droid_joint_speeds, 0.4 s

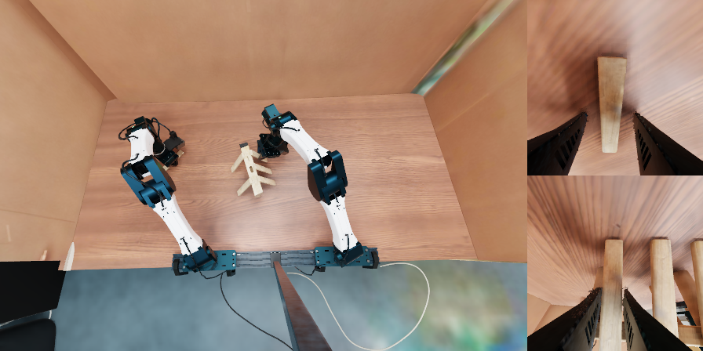R joints 27 140 121 -64 -29 103, 415 45 74, -12 47 -87, -97 -26 0, 23. L joints 25 145 119 -65 0 66, 431 455 16, 0 0 -100, -64 -76 0, 56. Camera 28 25 917, 33 1 -94, -3 -100 -2

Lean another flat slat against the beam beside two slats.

[0.00, 0.00, 0.00, 0.00, 0.00, 0.00, 1.00, 0.00, 0.00, -0.01, 0.00, 0.00, -0.02, 0.40]
